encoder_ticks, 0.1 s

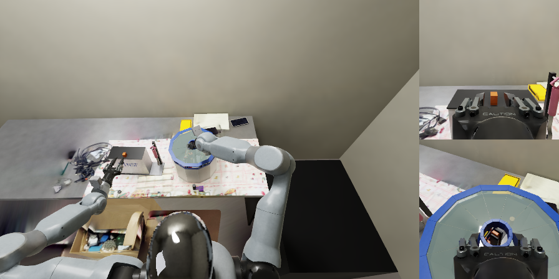R joints -119 -73 78 82 143 -22 21, 687 14 232, 58 26 -77, 41 -91 1, 60. L joints 89 17 -25 -104 -101 -28 -9, 603 439 240, 98 -9 -20, -9 -100 0, 39. Camera -51 -62 1164, 64 -2 -77, -5 -100 -2
695,1213,2938,2982,3677,1797,2288,60,3059,2247,1766,860,901,1726,1946,39

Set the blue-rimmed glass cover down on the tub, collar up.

691,1212,2938,2983,3679,1804,2295,20,3059,2247,1766,860,901,1726,1946,40
